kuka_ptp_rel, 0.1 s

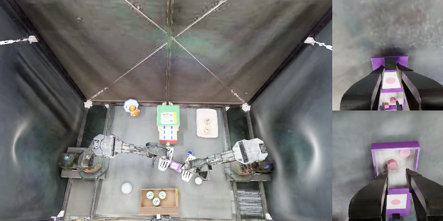R joints 7 10 33 -3 43 -151, -35 -116 25, 2 9 -100, -94 35 1, 19. L joints 3 28 5 -3 50 -155, 4 -16 31, -6 -16 -99, 93 -36 0, 14. Camera -212 17 1258, 43 -1 -90, 1 -100 1

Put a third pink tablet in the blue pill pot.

R: GRIP(19.0)
L: GRIP(0.0)
